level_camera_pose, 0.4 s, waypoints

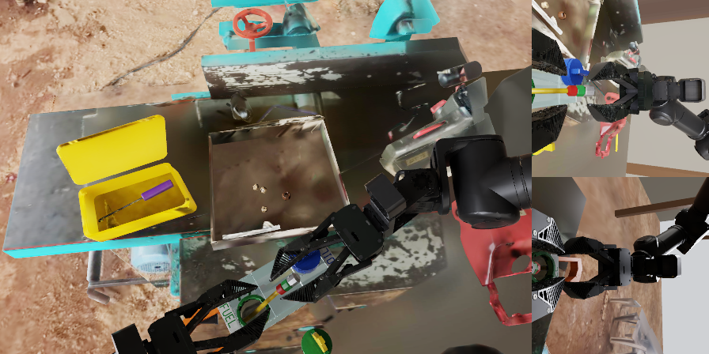R 22 608 144, -82 28 -49, -51 2 86, 30. L -10 632 129, 85 17 50, 51 0 -86, 37. Camera 757, 0 88 48, 100 0 0
R506652286418528451449502586030 L497658282585517550551500414037

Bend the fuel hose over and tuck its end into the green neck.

R510650289426550456449502586030 L494657279585518549550500414095
